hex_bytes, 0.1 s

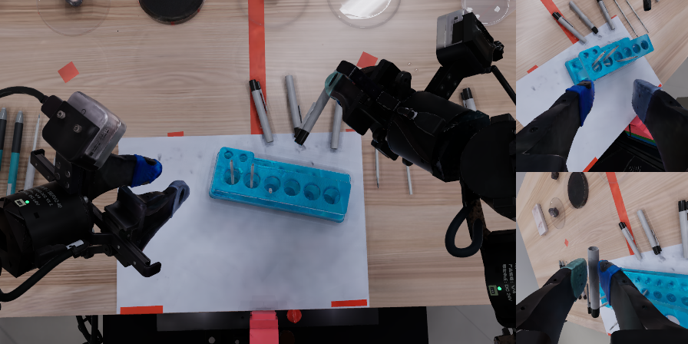R 78 538 154, -53 68 51, 64 71 -28, 9. L -77 518 62, 67 65 35, 70 -41 -58, 30. Camera 698, 0 99 13, 100 0 0

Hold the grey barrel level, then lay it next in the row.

7B77CC80D8387FD839FFF80C80A8057F47F1817AE9
